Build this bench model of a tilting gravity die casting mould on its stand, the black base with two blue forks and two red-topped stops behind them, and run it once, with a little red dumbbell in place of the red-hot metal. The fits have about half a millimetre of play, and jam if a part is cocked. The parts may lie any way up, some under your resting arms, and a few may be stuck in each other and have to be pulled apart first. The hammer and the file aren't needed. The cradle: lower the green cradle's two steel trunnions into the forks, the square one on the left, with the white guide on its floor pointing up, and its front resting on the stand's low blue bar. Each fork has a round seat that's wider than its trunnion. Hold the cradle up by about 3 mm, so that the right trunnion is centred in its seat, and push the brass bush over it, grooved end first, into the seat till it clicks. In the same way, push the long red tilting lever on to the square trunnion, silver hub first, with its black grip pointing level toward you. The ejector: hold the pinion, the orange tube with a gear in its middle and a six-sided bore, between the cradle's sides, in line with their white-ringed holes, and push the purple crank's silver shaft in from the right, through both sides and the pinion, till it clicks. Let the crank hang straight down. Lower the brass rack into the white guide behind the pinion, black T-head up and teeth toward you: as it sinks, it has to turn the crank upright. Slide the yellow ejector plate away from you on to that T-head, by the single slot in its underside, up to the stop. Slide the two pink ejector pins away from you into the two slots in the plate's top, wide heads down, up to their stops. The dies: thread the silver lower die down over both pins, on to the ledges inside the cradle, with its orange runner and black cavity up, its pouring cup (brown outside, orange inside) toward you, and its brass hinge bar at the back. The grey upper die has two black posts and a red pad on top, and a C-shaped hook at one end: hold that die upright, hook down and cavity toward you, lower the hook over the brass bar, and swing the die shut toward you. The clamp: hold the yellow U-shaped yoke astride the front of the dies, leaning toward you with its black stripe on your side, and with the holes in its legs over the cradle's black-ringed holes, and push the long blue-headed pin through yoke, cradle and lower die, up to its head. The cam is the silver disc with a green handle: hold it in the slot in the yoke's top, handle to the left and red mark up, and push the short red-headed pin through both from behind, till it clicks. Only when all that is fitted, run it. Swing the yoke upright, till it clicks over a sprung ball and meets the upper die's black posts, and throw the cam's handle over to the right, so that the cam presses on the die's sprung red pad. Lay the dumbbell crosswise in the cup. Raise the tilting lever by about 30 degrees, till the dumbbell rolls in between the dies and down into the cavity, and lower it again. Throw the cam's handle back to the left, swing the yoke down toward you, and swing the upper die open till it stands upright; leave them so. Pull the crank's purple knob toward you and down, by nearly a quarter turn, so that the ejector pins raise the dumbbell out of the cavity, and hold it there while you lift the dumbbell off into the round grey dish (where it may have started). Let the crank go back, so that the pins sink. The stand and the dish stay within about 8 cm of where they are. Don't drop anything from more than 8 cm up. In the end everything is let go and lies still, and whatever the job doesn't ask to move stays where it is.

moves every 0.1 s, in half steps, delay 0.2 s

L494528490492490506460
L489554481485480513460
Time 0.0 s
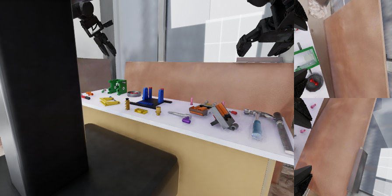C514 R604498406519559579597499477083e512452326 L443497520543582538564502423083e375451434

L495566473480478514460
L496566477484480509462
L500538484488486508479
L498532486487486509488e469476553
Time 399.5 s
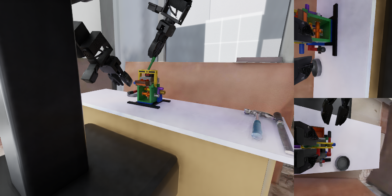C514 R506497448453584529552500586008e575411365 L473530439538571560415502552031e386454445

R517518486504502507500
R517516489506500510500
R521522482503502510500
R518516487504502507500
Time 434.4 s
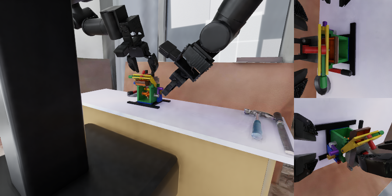C514 R523535426474557578568453557029e561427331 L499519448527587542415500552082e413448467

L502510506
L504510505
L504510505
L504510505
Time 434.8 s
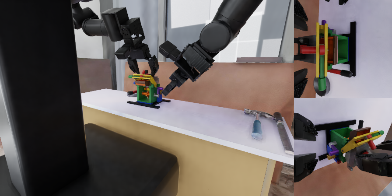C514 R523535426474557578568453557029e561427331 L500521449527587542415500553082e413448467

L504510505
L503508503
L503508503
L504510505
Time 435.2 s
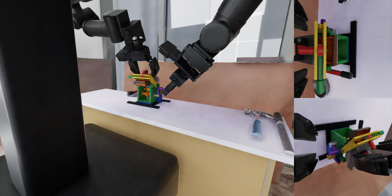C514 R523535426474557578568453557029e561427331 L501523450527587542415500552082e414448466

L504510505
L504510505
L504510505
L504510505
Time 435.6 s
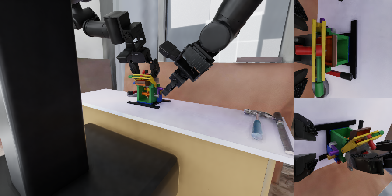C514 R523535426474557578568453557029e561427331 L501525451527587542415501552082e414448466

L503510503
L501506502
hold
hold
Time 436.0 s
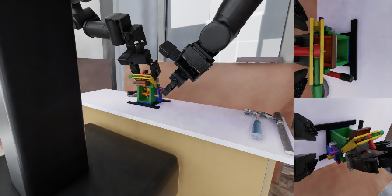C514 R523535426474557578568453557029e561427331 L502527452527587542415501552082e415448466

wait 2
L500500500500500500495
L500500500500500500495
L500500500500500500495
L500500500500500500493
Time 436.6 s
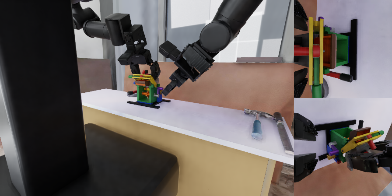C514 R523535426474557578568453557029e561427331 L502527452527587542415501552081e415448466

L500500500500500500493
L500500500500500500493
L500500500500500500493
L500500500500500500493
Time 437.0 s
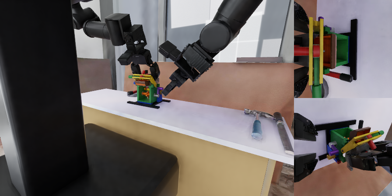C514 R523535426474557578568453557029e561427331 L502527452527587542415501552073e415448466

L500500500500500500493
L500500500500500500493
L500500500500500500493
L500500500500500500495
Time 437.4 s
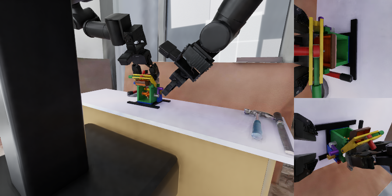C514 R523535426474557578568453557029e561427331 L502527452527587542415501552065e415448466

L500500500500500500495
L500500500500500500506
hold
hold
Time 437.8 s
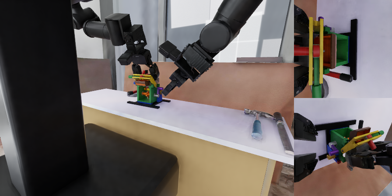C514 R523535426474557578568453557029e561427331 L502527452527587542415501552065e415448467

hold
L503486503488500508500
L505472506475500516500
L513460518469500519500
L518458524470498517500
L523462533472498516500
L524466537472498516500
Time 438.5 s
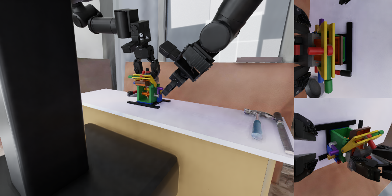C514 R523535426474557578568453557029e561427331 L502523452515596524415500553065e418444472

L529470543472498516500
L530474548473498515500
L523484536487496509500
L522490532488496508500
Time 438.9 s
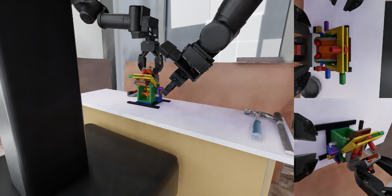C514 R523535426474557578568453557029e561427331 L505518456500600501415500553065e425437477

L517496523482500510500
L516496525483498511500e549468508
L511496519492498506500e532476507
L511498519495500504500
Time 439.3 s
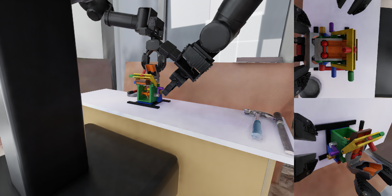C514 R523535426474557578568453557029e561427331 L508517461493599488415500553065e433433479

L509502513491500505500
L509502513491498505500
L508502512492500506500
L508502512492500506500
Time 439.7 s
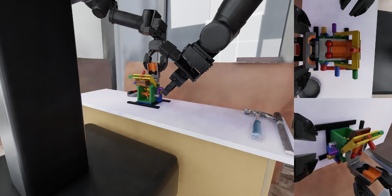C514 R523535426474557578568453557029e561427331 L509517464489598481415500552065e440429479

L508502512491500505500
L506502510494498502500
L504500507
L503498503
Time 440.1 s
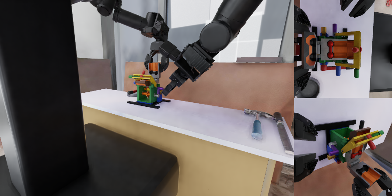C514 R523535426474557578568453557029e561427331 L510517465485596475415500553065e446427476

hold
hold
hold
hold
hold
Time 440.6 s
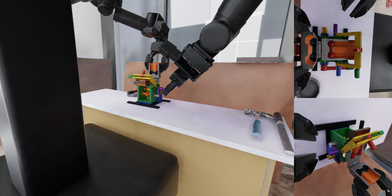C514 R523535426474557578568453557029e561427331 L511517466485595475415500552065e447427476

hold
L501500502500500500515
L501500502500500500515
L499500498498500501512
L497502497498502501505
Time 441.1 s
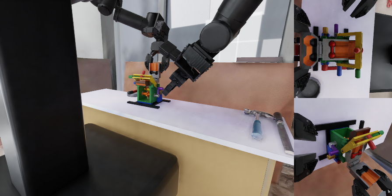C514 R523535426474557578568453557029e561427331 L511517466485596475414500552071e448427476

L497502500
L497504500
L496504498
L496504498
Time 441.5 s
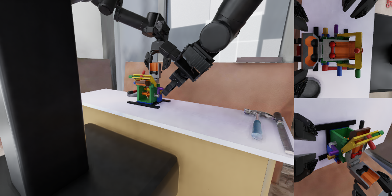C514 R523535426474557578568453557029e561427331 L511517466485595474415500552080e448426476

R499496508487496503500 L501474504
R499490517475492505500 L505446512
R505482525484494503500 L508454512
R502484524484494503500 L506456513502498499500
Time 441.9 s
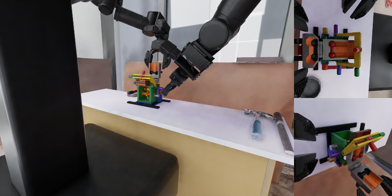C514 R523535425471563573567459562029e562426332 L512513467484595474415500553080e448426477

R501490517477492504500 L503446513
R504484523484494503500 L506454510e495468525
R504484523483494504500 L502482506e501472517
R501486523474490506500 L492500506
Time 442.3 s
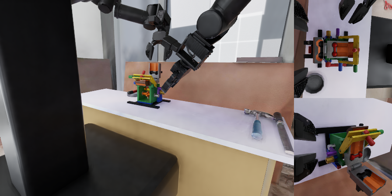C514 R523533429466571561565471570029e564423335 L514502469485596474414500552080e446422480

R501478536473488505500 L493506504
R503476537473490505500 L496504501
R502480533475492505500 L494504500
R503484529480492504500 L496504498e501486507
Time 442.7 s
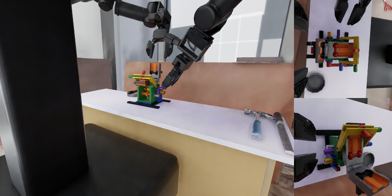C514 R523531432459580543561490579029e567423341 L514501470485596475414500552080e446419482

R505488522483494504500 L496504498e504484507
R506492513490498501500 L494504505
R505494512493498501500 L494504502
R499496508490496503500 L494504500
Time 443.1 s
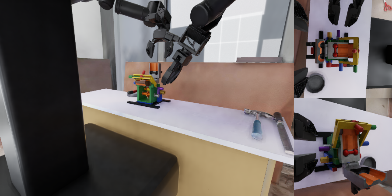C514 R522528436454584528557503582029e568425350 L514501469485596475414500552080e447417483

R502494512488496502500 L494504500
R503496510488496502500 L496504501
R501494510488496502500 L496504501
R501498507490498501500 L496504501
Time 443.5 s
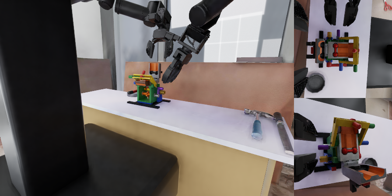C514 R522527438452585521554511583029e568426354 L514501469485596475415500552080e447417483

R501500504 L496504498e501492504
L496504498e501492504
L494504502
L494504500
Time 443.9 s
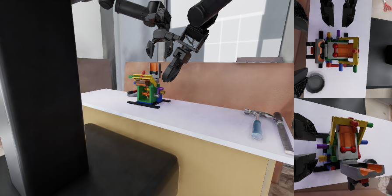C514 R523526440451586516553515584029e567426358 L514501469485596475414500552080e447416483

L496504498
L497504500
L496504501
L497504500
L496504498
L496504498
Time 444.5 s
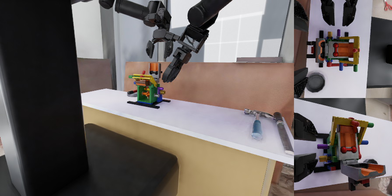C514 R523526439451586515553515584029e567426358 L514501470485596475414500552080e447416483

L496504498
L496504498
L496504498
L496504498
L496504498
L496504498
L497504500
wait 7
R498504501
R494508502
R493512501
R493514501
R492514499
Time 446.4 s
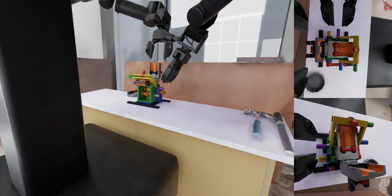C514 R522527440451586515553515583029e567427359 L513501470485596475414500552080e447416483

R490512501
R493514501
R493514501
R492514499
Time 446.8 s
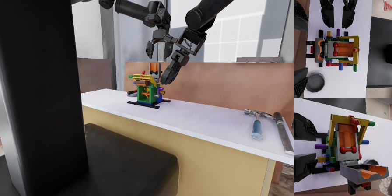C514 R521529440451586515553515583029e566428360 L513501469485596475414500552080e447416483

R490514501
R490514501
R493512501502500499500
R493512501
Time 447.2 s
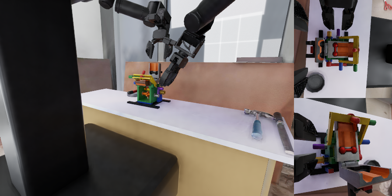C514 R519532440451586515553516583029e565430361 L513501469485596475414500552080e447416483

R492514499
R492514499
R492514499
R493512501
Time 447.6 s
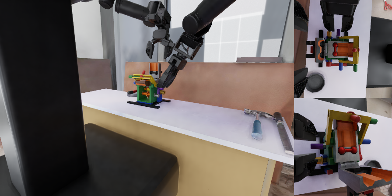C514 R518534441451586516553515583029e564431362 L513501469485596475414500552080e447416483

R494506500
hold
hold
hold
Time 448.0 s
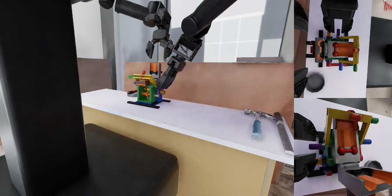C514 R517536441451586516553515583029e563432362 L513501469485596475414500552080e447416483

R497502500502500499495
R499502498500500500495
R500500497500500500495
R500500497500500500495
R500500500500500500495
R502502499500500500495
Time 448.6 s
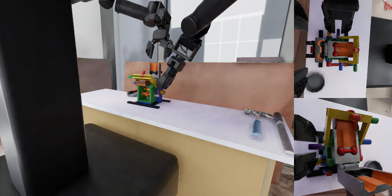C514 R517536441451586516553514584024e563432362 L513501469485596475414500552080e447416483

R502502499500500500495
R502500499500500500495
R502500499500500500495
R502500499500500500495
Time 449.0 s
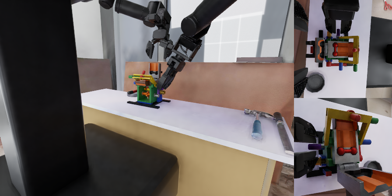C514 R517536441451586516553514584019e563432362 L513501469485596475414500552080e447416483

R502500499500500500495
R502500499500500500495
R502500499500500500495
R500500500500500500495
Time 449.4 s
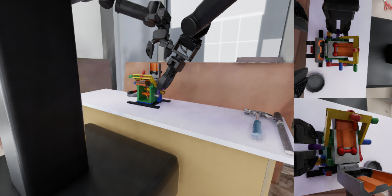C514 R517536441451586516553514584014e563432362 L513501469485596475414500552080e447416483

R500500500500500500508
hold
hold
hold
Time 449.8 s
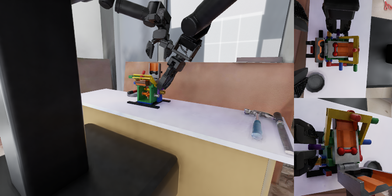C514 R517536441451586516553514584014e563432361 L513501469485596475414500552080e447416483

hold
R498500494512500492500
R495500488525500484500
R490502482528500481500
R489502481527500482500
R486504480527500482500
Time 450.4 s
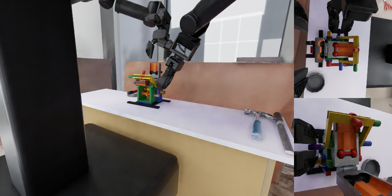C514 R516536440458587527554499584014e564431356 L513501469485596475414500552080e447416483

R486506480528500484500
R485510479528500484500
R485512476525500484500
R485516476525500484500
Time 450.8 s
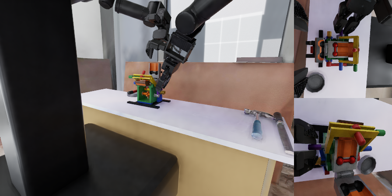C514 R515536439471583547552473581015e563431347 L513501469485596475414500552080e447416483

R485518476525500484500
R485522476524500485500
R485522479525500484500
R487524479525500484500
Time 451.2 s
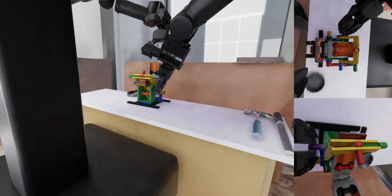C514 R514537437482574564547449572014e560433341 L513501469485596475414500552080e447416483

R486526480523498483500
R489522483511498491500
R490520485510500494500e475520489
R492518488517500489500e468524490
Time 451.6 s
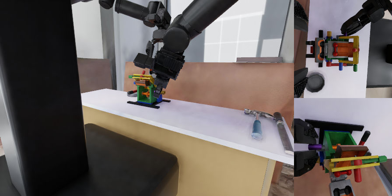C514 R513540435490562578539430560015e555437339 L513501469485596475414500552080e447416483

R492522488515502490500
R492522488513500491500
R494522490517500489500
R495520491515500490500
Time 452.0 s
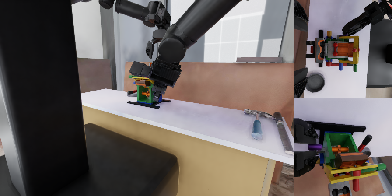C514 R513542434495552585533420551015e550441338 L513501469485596475414500552080e447416483

R495518491506500495500
R495512494
R495506494
R496504495
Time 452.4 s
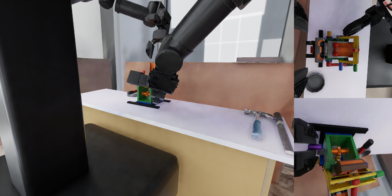C514 R512544434498544590528414543015e546445339 L513501469485596475414500552080e447416483

R496506495
R496506495
R496504495
R496504495
R496504495 L483470477509500492488
R496504495 L470440455521500485488
R496504495 L464472449523502483490
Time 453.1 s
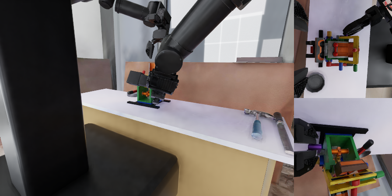C514 R512544434498544590528414543015e545445339 L513501469485596476414500552079e445416484

R496504495 L467518452520502483495
R496504495 L467544458517502489500
R496504495 L479526476507502496500
R496504495 L488524486503500497500
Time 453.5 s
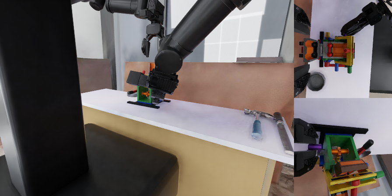C514 R512544434498544590528414543015e545445339 L507499460496600491415501552068e432416490

R496504495 L493530495
R497504497 L488534489502500499500
R497504497 L492528494503500497500
R497504497 L493522495
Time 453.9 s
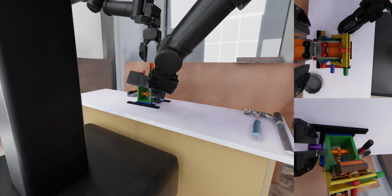C514 R512544434498544590528414543015e545445339 L505505457499600494415502552068e429420489

R497504497 L493518495
R497504497 L496514498503498500500
R497502497 L496512498
R497502497 L498510494
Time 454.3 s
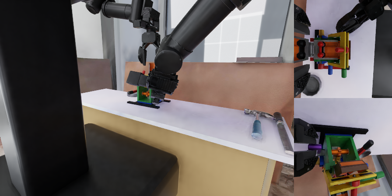C514 R512544434498544590528414543015e545445339 L504509456500600496415502552068e429422488

R497502497 L499510496502500499500
R497502497 L497512497
R497502497 L496508495
R497502497
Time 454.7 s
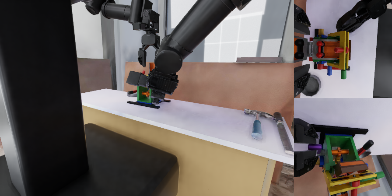C514 R512544434498545589528414543015e545445339 L504511455501600497415502552068e429423488

R497502497
R497502497
R497502497
R497502497
R497502497
R497502497
R497502497
R497502497 L498504501
R497502497 L500508503500502500500
R497502497 L500512503
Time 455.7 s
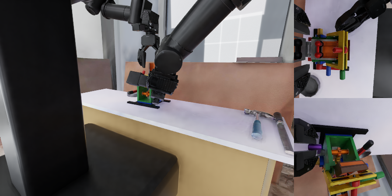C514 R512544434498545589528414543015e545445339 L504512455501600497415502552068e429423487

R497502497 L501512502498502501500
R497502497 L500512497
R497502497 L500512500
R497502497 L500512497497502500500
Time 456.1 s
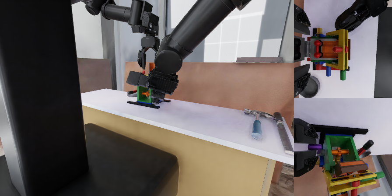C514 R512544434498545589528414543015e545445339 L504514455500600497415502553068e429423487

R497502497 L502512499
R497502497 L500512500
R497502497 L502510499498502501500
R497502497 L502510499
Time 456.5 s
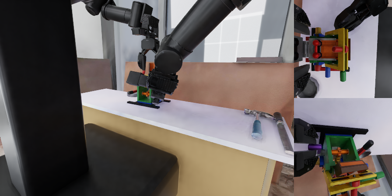C514 R512544434498545589528414543015e545445339 L504516455501600496415503553068e429424487

R497502497 L502510499
R497502497 L499512498
R497502497 L500512497
R497502497 L502512499
